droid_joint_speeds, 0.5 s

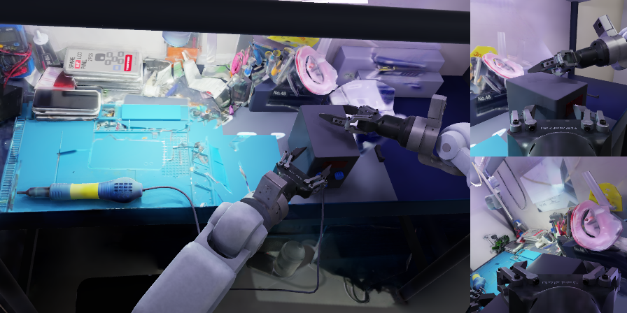R joints -25 39 -22 74 73 -17 -37, 644 -185 151, 57 78 -26, 66 -62 -42, 96. L joints 57 -73 8 -100 -19 20 5, 528 -142 124, 67 -72 -19, -73 -68 0, 65. Camera -4 212 864, 58 -19 -80, -12 -98 14

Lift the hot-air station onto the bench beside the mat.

[-0.05, 0.04, 0.02, -0.06, -0.04, 0.04, -0.04, 0.12, -0.03, 0.05, 0.09, 0.06, -0.06, -0.09, -0.06, 0.47]
